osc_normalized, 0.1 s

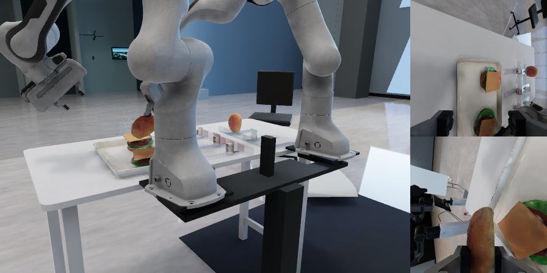R 214 277 161, -34 75 -57, 23 -52 -82, 17. L 419 461 210, -6 -64 -76, -6 -76 65, 59. Camera -683 689 349, 79 -56 -25, -58 -82 0

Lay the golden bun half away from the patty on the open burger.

[0.000, 0.006, -0.017, -0.004, -0.001, 0.000, 0.54, 0.000, 0.000, 0.000, 0.000, 0.000, 0.000, -0.51]
